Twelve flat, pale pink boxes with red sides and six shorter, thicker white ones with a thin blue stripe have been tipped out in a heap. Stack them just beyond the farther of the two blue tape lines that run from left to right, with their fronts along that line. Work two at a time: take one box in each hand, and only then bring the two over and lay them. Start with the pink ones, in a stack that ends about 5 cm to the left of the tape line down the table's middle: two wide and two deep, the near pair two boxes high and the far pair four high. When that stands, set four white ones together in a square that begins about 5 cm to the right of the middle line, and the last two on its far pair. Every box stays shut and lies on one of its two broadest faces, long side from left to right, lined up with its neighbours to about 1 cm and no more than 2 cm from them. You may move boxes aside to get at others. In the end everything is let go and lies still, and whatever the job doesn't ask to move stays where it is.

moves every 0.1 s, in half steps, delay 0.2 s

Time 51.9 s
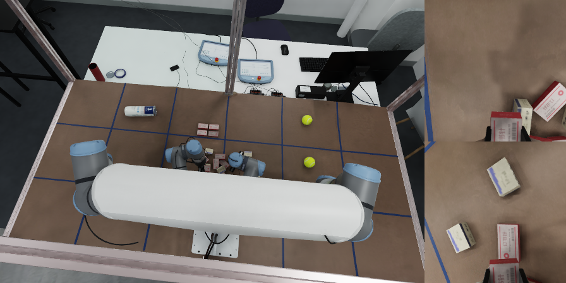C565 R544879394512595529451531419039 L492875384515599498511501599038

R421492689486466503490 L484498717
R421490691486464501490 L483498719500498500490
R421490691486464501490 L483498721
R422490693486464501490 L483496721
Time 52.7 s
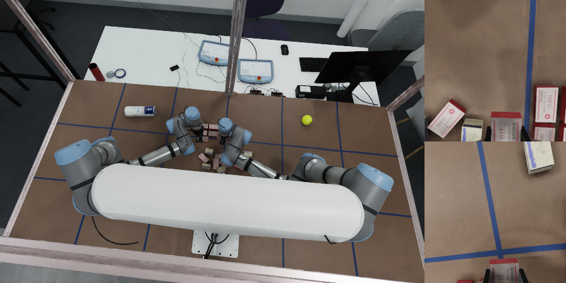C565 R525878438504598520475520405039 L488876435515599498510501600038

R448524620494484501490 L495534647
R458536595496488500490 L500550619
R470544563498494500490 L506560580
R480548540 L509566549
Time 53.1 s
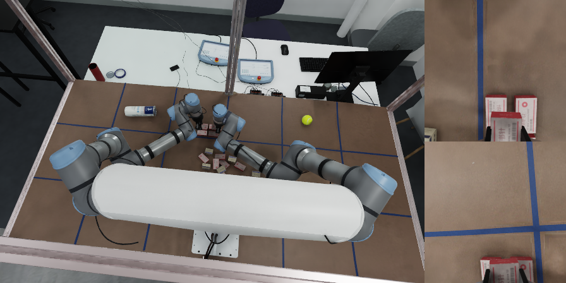C565 R516880457502599516485516402039 L486879459514599497509501600038

R486544524 L509558527
R491538513 L509550513
R493528507 L510538503
R494522501 L508528499
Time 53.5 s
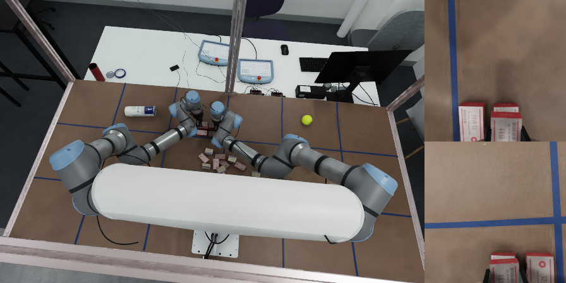C565 R514885462501599516486516402039 L487885465514599497509501600038

R496512500 L508516497
R498506500 L506510497
R498504500500500500514 L506506497500500500514
R500504500500500500511 L506504497500500500509
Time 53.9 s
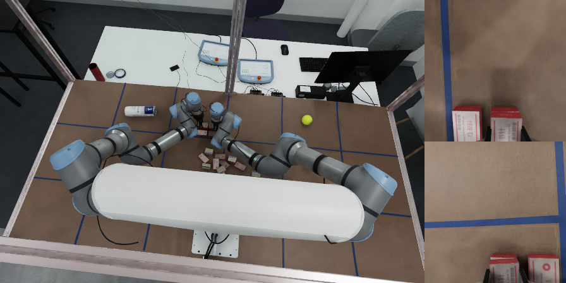C565 R513888462501599516486516402039 L487889465514599497509501600038

R500502500500500500511 L504502498500500500509
R500502498500500500511 L504502498500500500509
R500494498498500500510 L502494498500500500509
R500484496 L500486500
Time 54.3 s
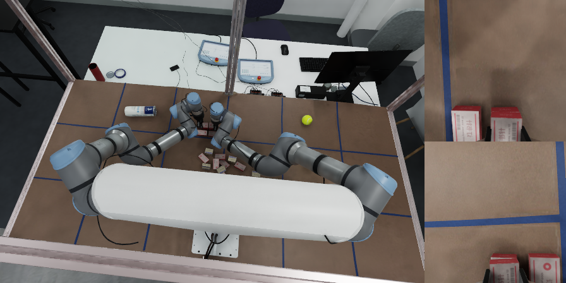C565 R513888462501599516486516402045 L488889465514599497509501600043

R501464492 L498468500
R507446487 L494452501
R517438472 L493444493
R530436457500504500500 L496438484500500498500
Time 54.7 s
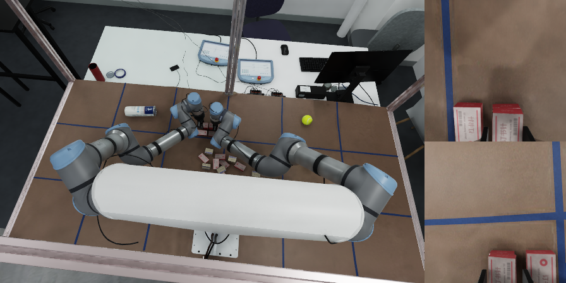C565 R512887462501599515487515402049 L488888465514599497509501600046

R548450425498508502507 L510444459497500494500
R566462397496514504507 L522450439497500490500
R584480364493520509507 L541464409494500485510
R596494339491524511507 L556476386492500481510
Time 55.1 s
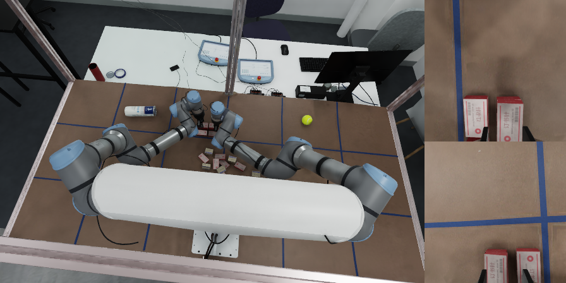C565 R514879457501599515485515402049 L489881462515599497509501600046

R606504324489528513500 L572488362487500475510
R611508315489530513500 L580494347487502469510
R615510311490532515500 L586498338485502467500
R615512309490534515500 L589500334484502465500
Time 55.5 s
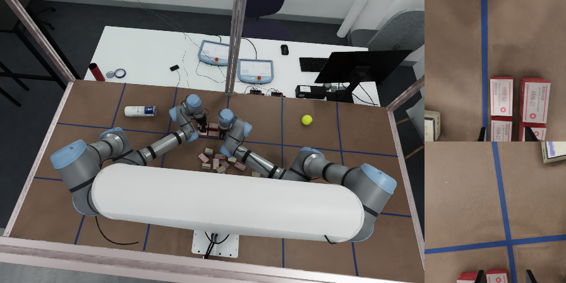C565 R526878437497599512474511404057 L497878448524597494509504599056

R613512313492532517500 L586502338485502467500
R612512317492532515500 L582502345487500469500
R601510333494528515500 L574502360487500473500
R592508346493524513500 L567502372490500477500
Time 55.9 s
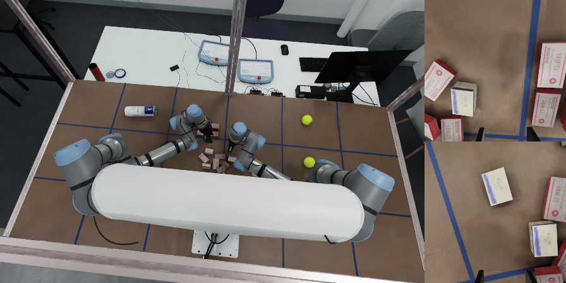C565 R538880417493599509462505408057 L506878431536593488511508599056

R577506369495518511500 L555500394492500483500
R567506390497514506500 L545500411495500486500
R550504418498510504500 L533500434495500490500
R538504440498506502500 L523500451497500494500
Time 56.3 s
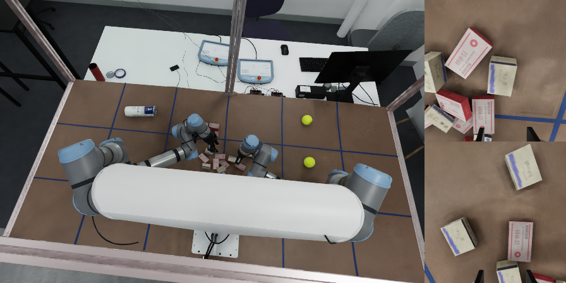C565 R550881396488599507452500412057 L516878414545588484512512599056

R524502461 L515500470
R514502478 L506500483
R509500489 L503500492
R503500494 L500500496
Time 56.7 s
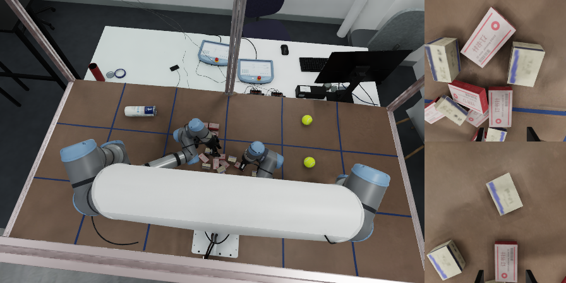C565 R554881390487599507450499414057 L518878409547586483512513598056

hold
hold
hold
hold
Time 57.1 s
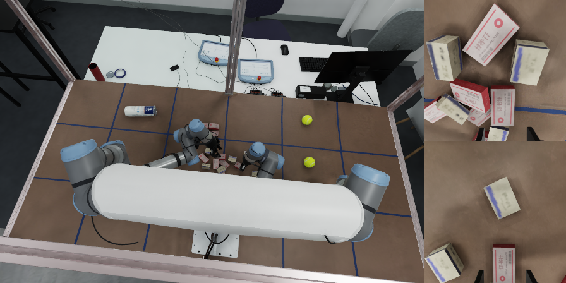C565 R555882389487599507450499414057 L519878408547586483512513598056

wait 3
R500510502 L504506498
R498518502 L508514497
R496538502 L514524495
R492554505 L519534492
R490556505 L523536492
R490556505 L523538492
R492548505 L523536492
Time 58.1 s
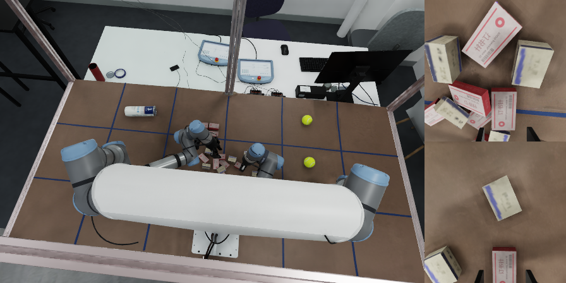C565 R555885389487599507450499414057 L519881407547586483512513598056

R492542503 L523536494
R494532503 L521532494
R496526502 L519530494
R496516502 L515522494
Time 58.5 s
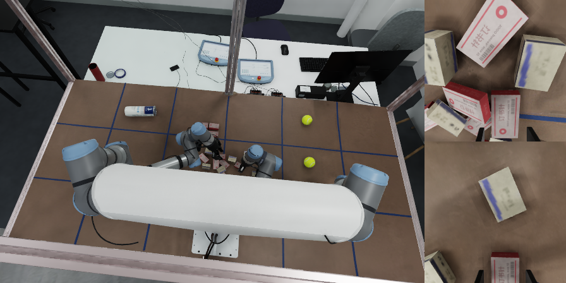C565 R554892389487599507450499414057 L522886406547586483512513598056

R498510500 L514518497
R498506500 L510510497
L508506499
R498502500500500502470 L506502499500500500470
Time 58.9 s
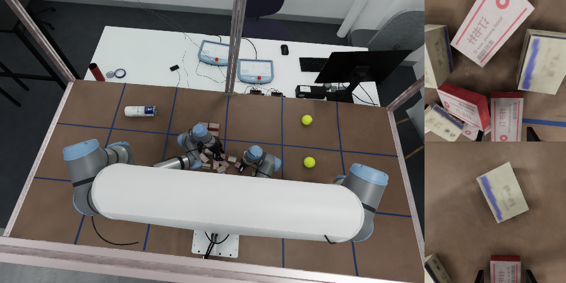C565 R553894389487599507450499414057 L524888405547586483512513598056

R498500500500500502470 L504502500500500500470
R498500500500500502470 L504500500500500500470
hold
R502494500500500500482 L502492500500500500480
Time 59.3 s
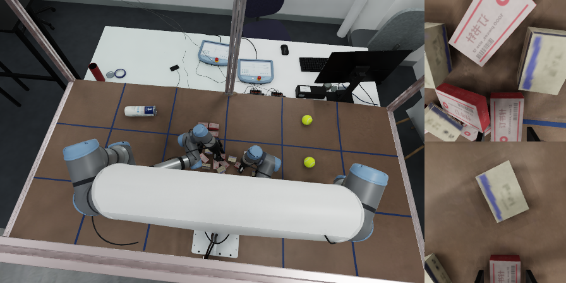C565 R553894389486599507450499414051 L524889405547586483512513598051

R502488500500500500489 L502484500500500500488
R502468500500500500462 L500462500500500500461
R502448502500500500462 L500440500500500500461
R502434504500500500462 L496426502500500500461
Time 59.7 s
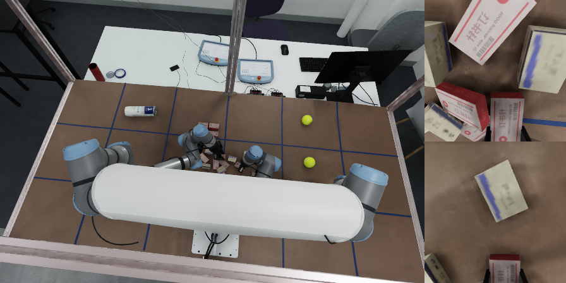C565 R553893389486599507450499414038 L524888405547586483512513598038

R502428504 L494420505
R502438504 L494430505
R502448504 L496444502
R502464502 L496462502
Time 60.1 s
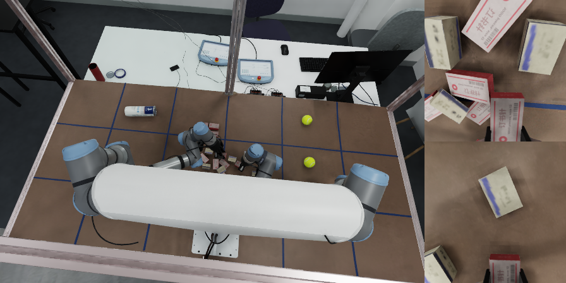C565 R553887389486599507450499414038 L525881405548586483512513598038

R502478502 L496478502
R502486502 L494488503
R502492502 L494494503
R502494502 L494496503
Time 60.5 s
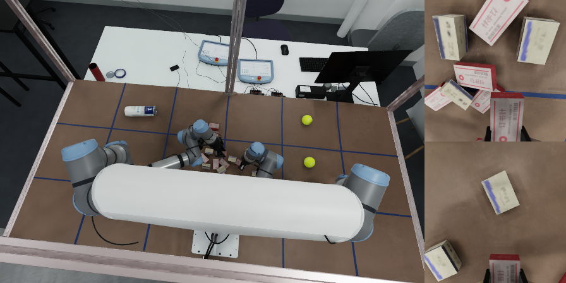C565 R553882389486599506450498414038 L525875405548586483512513598038

R502496504 L494498505
R502496504 L496498504
L496500502
hold
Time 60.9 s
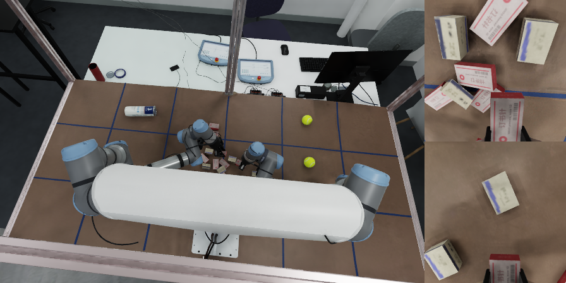C565 R553882389486599507450499414038 L525875405548586483512513598038

hold
hold
hold
hold
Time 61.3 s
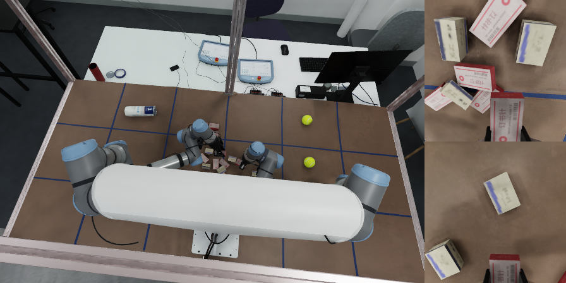C565 R553881390486599507450499414038 L524875406547586483512513598038

L500500502
L498500504
L493500513502500502490
L486502520
R494500505 L477502531506500503490
R489500511 L470504539507498505490
R475498531502496498490 L461506552509498507490
R465496550502494498490 L454506561511498509490
R446494578504488498490 L445506572513498511490
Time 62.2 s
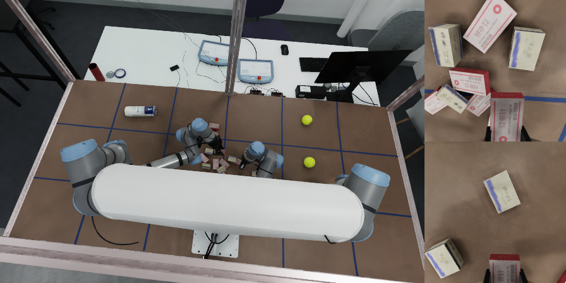C565 R553881390486599507450499414038 L522875409546587485512511599038

R430492600504482498490 L438506581515498512490
R412490624506474495490 L431506590516498514490
R398488643508468495490 L426506596518496514490
R390484656510464495490 L422508601518496514490
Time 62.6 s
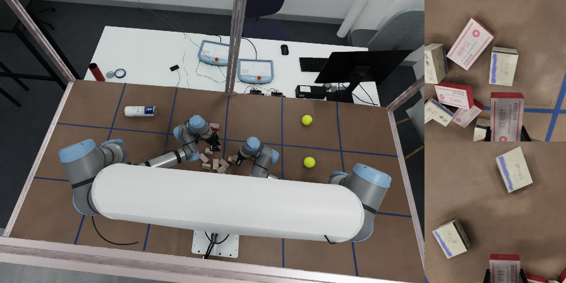C565 R547881398486599507454500411038 L516876417543590489511506599038

R384484663510460495490 L420508605520496514490
R381482667510458495490 L420510603518496514490
R379482668510458495490 L424510600518496514490
R384484661510462497490 L427508592516496514490
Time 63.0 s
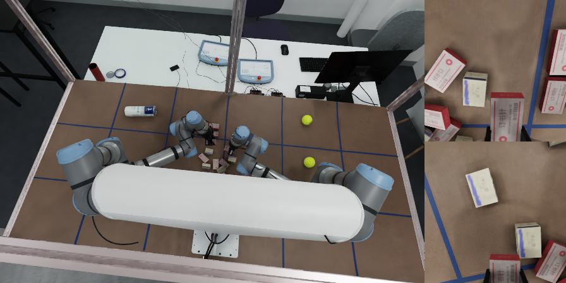C565 R534879416487599509467504406038 L507876428538593497510500600038

R391488652510466497490 L433508587516498514490
R405498635508472497490 L438508579513498513490
R418510617506478497490 L443506572513498511490
R437528591504484500490 L452506561511498509490
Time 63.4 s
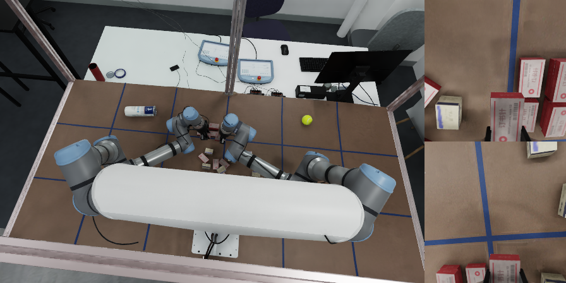C565 R519878435487599510483508402038 L499877440532595504508493599038

R453544567502490500490 L457504555511498507490
R470550543 L465504546509498507490
R485554526 L470504537507498505490
R491548513 L477504529505498506490
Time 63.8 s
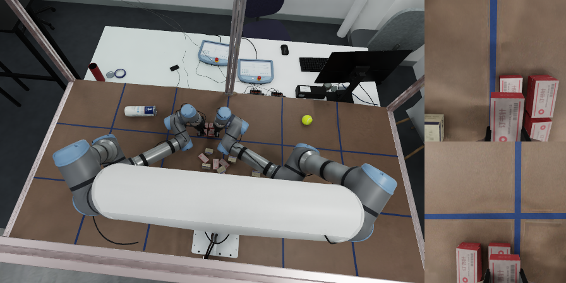C565 R511881447487599511491510401038 L493878447529595509508488599038

R494542505 L482504522
R496532498 L488502515
R496524498 L493500509
R498516498 L497500506
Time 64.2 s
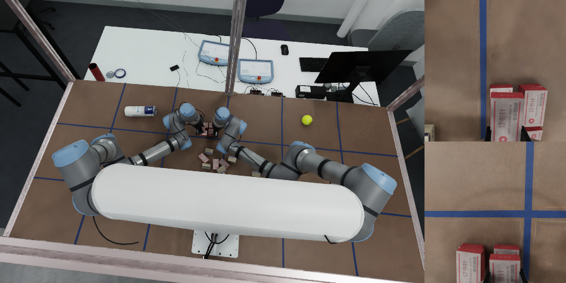C565 R510887450487598511491510401038 L490878451527596511508487599038

R498510498 L500498504
R498506498500500500514 L510502503
R498504498500500500506 L518504500
R498502498500500500506 L530518497
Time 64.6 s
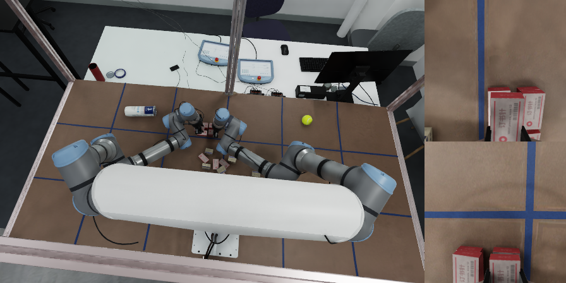C565 R510889450487598511491510401038 L489878452526596511508486599038

R498500498500500500506 L538534494
R500490498500500500506 L533546492
R502482498 L525554491
R505460493 L515550492
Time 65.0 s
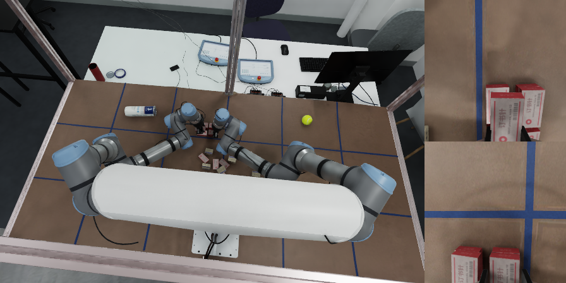C565 R509889450487598511491510401043 L492881452526596512507486599038

R513446489 L509546493
R521440470500506500500 L507536493
R527436453500512500500 L506528495
R533448416498522500512 L506518495
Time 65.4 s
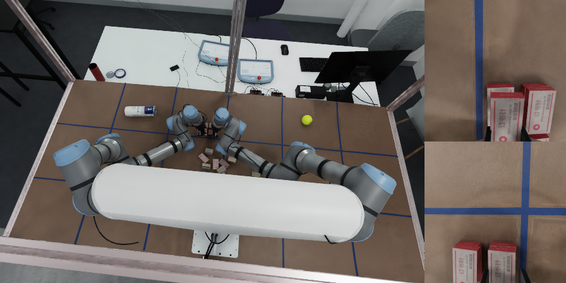C565 R509885448487598511491510401044 L493886452526596512507486599038

R538462385496532500512 L504510496
R540480347494546501512 L504506496500500500514
R546494322492558501512 L503504494500500500506
R548502304490568503500 L503504494500502500506
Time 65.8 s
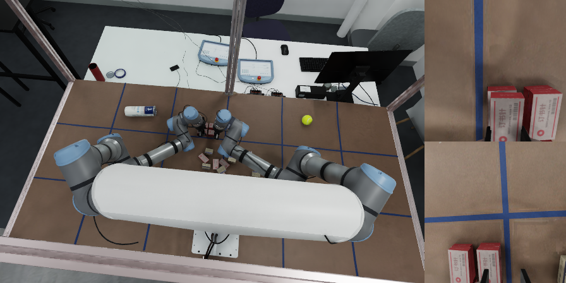C565 R512879440487598512484510402048 L493888452526596512507486599038

R551506294490576503500 L503502494500502498506
R552508287490580505500 L501494494500502498506
R552510285490584505500 L498484496
R551510292492580505500 L489466493
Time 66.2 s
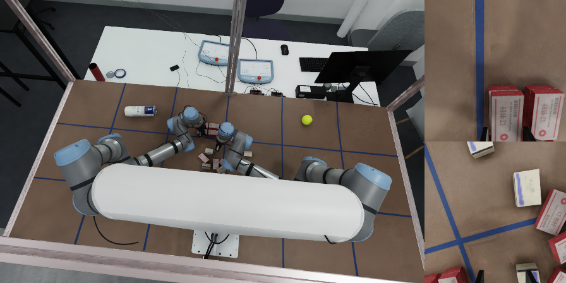C565 R516879417489599511458506409056 L494888452526596512508486599046

R549510298492576505500 L483448492
R545508314494564505500 L479440476498504504500
R541508331494554505500 L480438462499510506500
R535506358496542504500 L485450431495524511500
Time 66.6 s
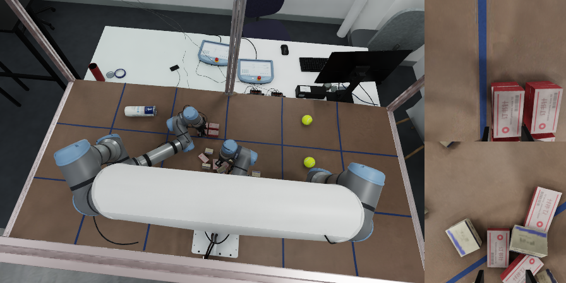C565 R522880392491599511430502428056 L494885450527596511509486599044

R532506380498532502500 L488460405494536515500
R525504409498524502500 L495478374492556523500
R519502434498516500500 L500494347491570529500
R514502458500510500500 L503504335491578533500
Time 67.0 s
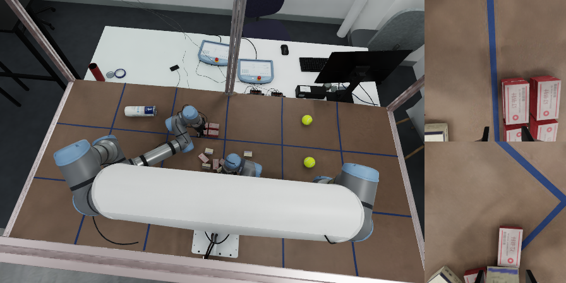C565 R526881374491599512418499443056 L492879443524597508517488598044

R509500475 L504510331494582535500
R509500487 L504512343495576531500
R507500493 L505512355497568528500
R506500497 L503510375498554522500
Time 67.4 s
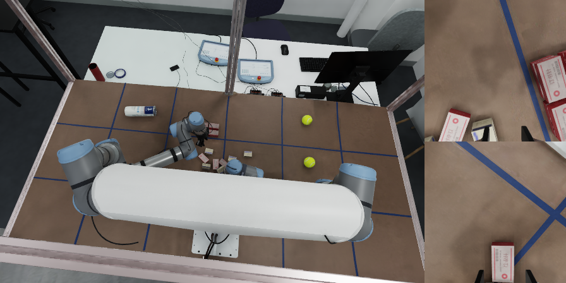C565 R527881367491599512415499447056 L493879422511599498551496586044

R506500499 L503510393500542518500
R504500500 L500508420501530512500
L500506440501520510500
L498504462501512506500
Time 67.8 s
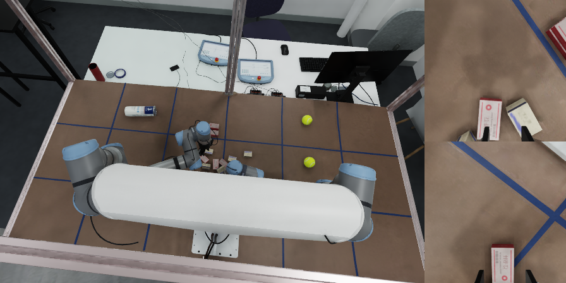C565 R527881367492599512415499448056 L494880408502600497568501573044

L498502478500506504500
L497500488
L495500494
L496500498
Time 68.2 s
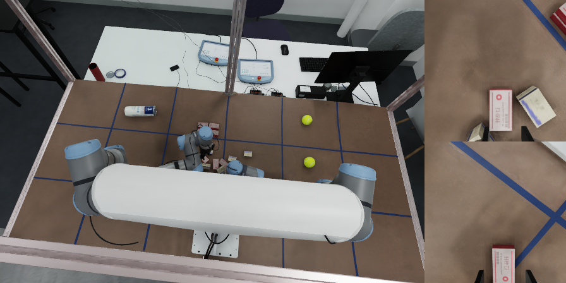C565 R528881367492599512415499448056 L495881403499600497572503569044

L496500500
hold
hold
hold
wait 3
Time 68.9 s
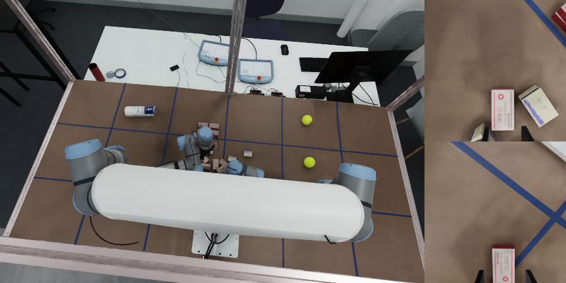C565 R528881367492599512415499448056 L494881402498600497573503569044

R500508502 L500508500
R498516504 L500516500
R498528504 L500528500
R497538506 L498540500
R497542506 L500546498
R496542504 L500546496
R496542504 L500546496
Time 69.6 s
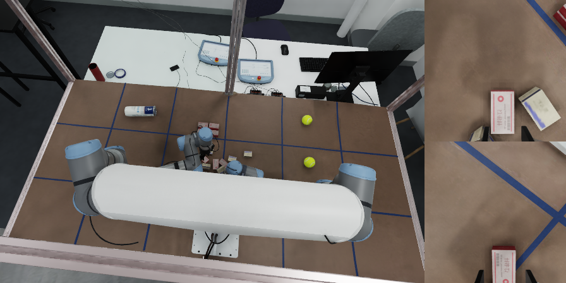C565 R527884368492599512415499448056 L494883402498600497573503569044

R496542502 L500546496
R496538502 L500542496
R496536500 L500538496
R496528500 L500530496
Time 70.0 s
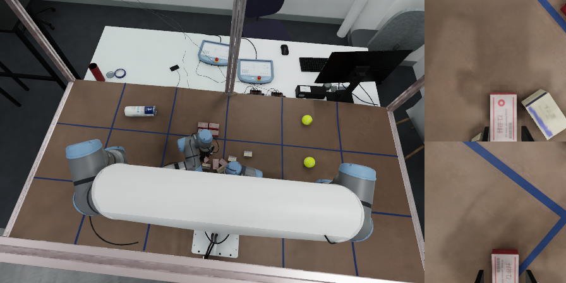C565 R527889369492599512415499448056 L494888402498600497573503569044

R498522500 L502524496
R498514498 L502516496
R498508498 L502510498
R498504498500500500471 L502506498500500500482
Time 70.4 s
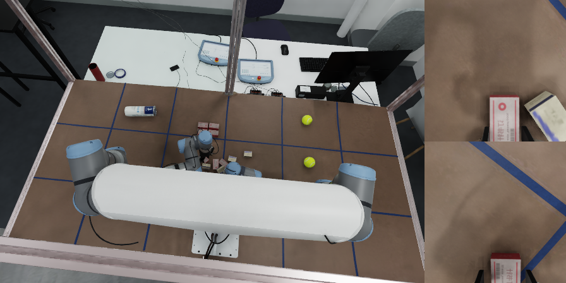C565 R527893369492599512415499448056 L494892402498600497573503569044

R498502498500500500471 L502504498500500500482
R500502498500500500471 L502504498500500500482
L502502498
R500492498500500500482 L502496498500500500488
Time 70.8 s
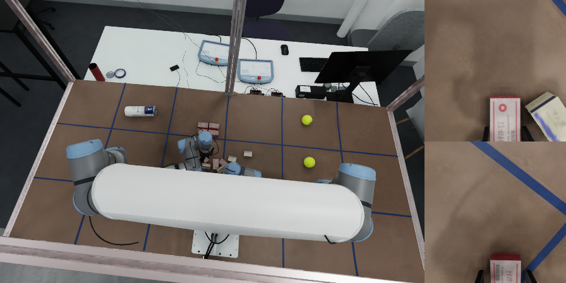C565 R527893369492599512415499448050 L494893402498600497573503569041

R500484498500500500489 L502488498500500500488
R502460498500500500462 L502466498500500500461
R502438500500500500462 L502446498500500500461
R502426500500500500462 L502432500500502500461
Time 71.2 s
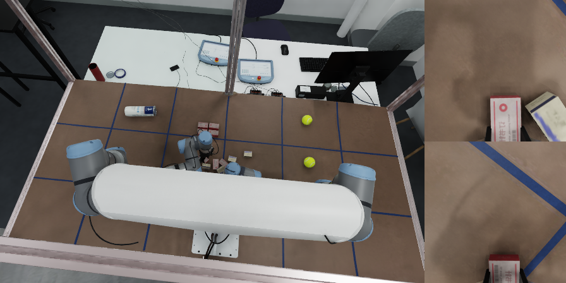C565 R526893369492599512415499448038 L494893402498600497572503569038

R502418504 L500426502
R502428504 L498434502
R500440504 L498446502
R502460504 L500462502
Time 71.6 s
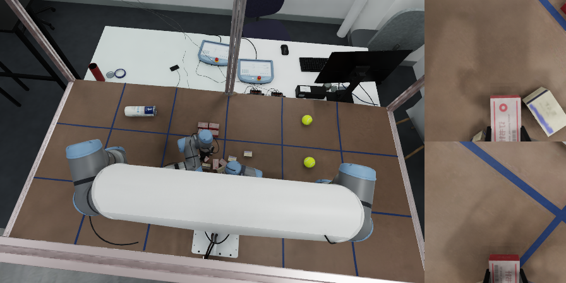C565 R526885368492599512415499448038 L494886401498600497573504568038

R502474504 L500474504
R502486504 L500484504
R502492504 L502490504
R500494504 L502492502
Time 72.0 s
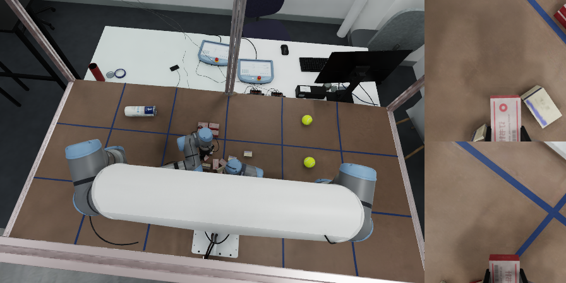C565 R527880368492599512415499448038 L494881401498600497573504568038

R500496504 L502494502
L500494502
L500496502
hold
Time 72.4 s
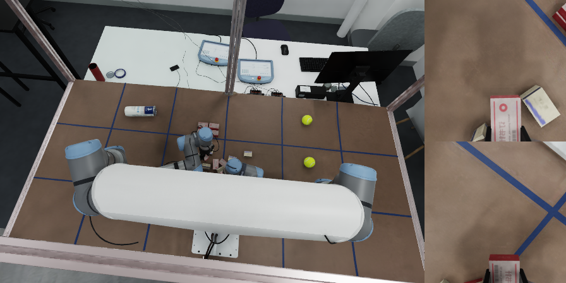C565 R527879369492599512415499448038 L494881402498600497573504568038

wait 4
R500492500 L500498500
R500484502500498500490 L500494500500498500490
R496470523500494500490 L499486506500496500490
R492456541500488500490 L497478510
R486456580500480500490 L495472525500492500490
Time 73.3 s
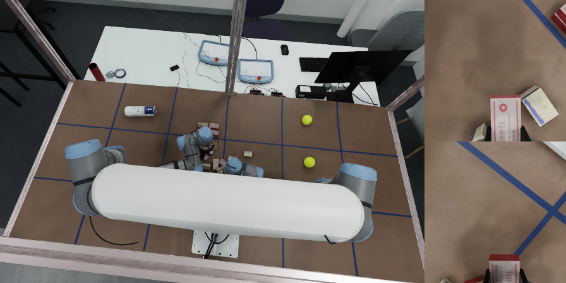C565 R527878369492599512415499448038 L494880402498600497573503568038

R481460611502474498490 L490470535500490500490
R477472647502462498490 L483472552500486500490
R472482676504454496490 L479476567500482500490
R468490696504444496490 L470482582500476500490
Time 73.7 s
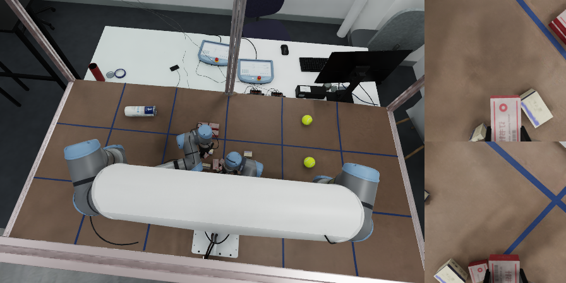C565 R525874377491599512419499441038 L493877404498600497571503570038

R465494707506438495490 L464488594500472500490
R464496713506434495490 L459494607500468498490
R464496717506432497490 L456496615502464498490
R465496719506430497490 L459500623502458498490
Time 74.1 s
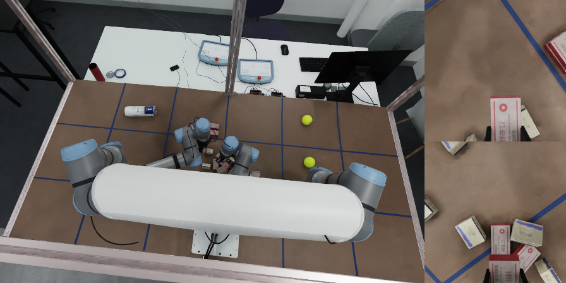C565 R521872399490599511434502425038 L490874413499600497564503576038

R465496719506430497490 L463500629502454500490
R466498717506434497490 L478500631502452500490
R466498713506438497490 L490500632502452500490
R470506698506446499490 L503500628502454500490
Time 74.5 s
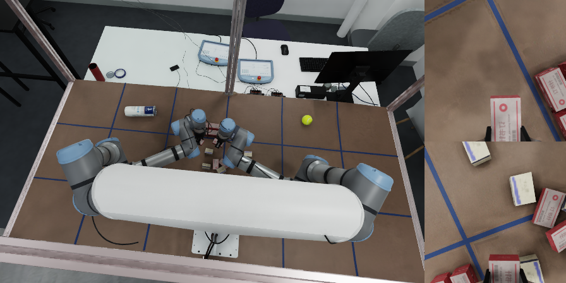C565 R517872425488599510458504409038 L485874428500600497551502586038

R473514682506454499490 L513502623502456500490
R477532649504464500490 L518502615502460500490
R482546620504474500490 L521502606502464500490
R488558582502482500490 L520502596502468500490
